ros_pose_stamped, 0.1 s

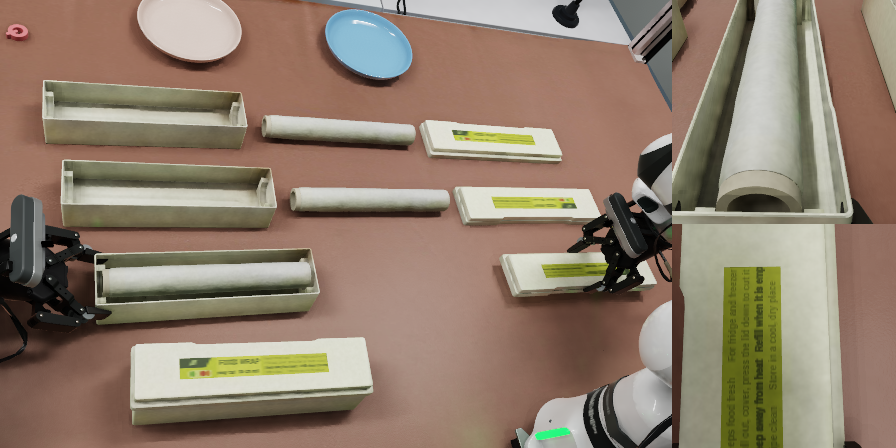R 301 -680 33, -2 29 -96, 100 1 -1, 79. L 289 170 31, 3 -87 -50, -100 -4 0, 81. Camera -113 183 892, 48 -36 -80, -17 -93 32
right_pose: {position: {x: 0.3009, y: -0.6802, z: 0.0333}, orientation: {x: -0.696, y: -0.703, z: -0.098, w: 0.108}}
right_gripper: {position: 0.0793}
left_pose: {position: {x: 0.2893, y: 0.1700, z: 0.0313}, orientation: {x: 0.622, y: -0.601, z: 0.363, w: 0.347}}
left_gripper: {position: 0.0808}

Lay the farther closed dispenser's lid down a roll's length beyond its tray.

right_pose: {position: {x: 0.3058, y: -0.6867, z: 0.0187}, orientation: {x: -0.693, y: -0.706, z: -0.103, w: 0.104}}
right_gripper: {position: 0.0395}
left_pose: {position: {x: 0.2893, y: 0.1699, z: 0.0313}, orientation: {x: 0.622, y: -0.601, z: 0.363, w: 0.348}}
left_gripper: {position: 0.0401}
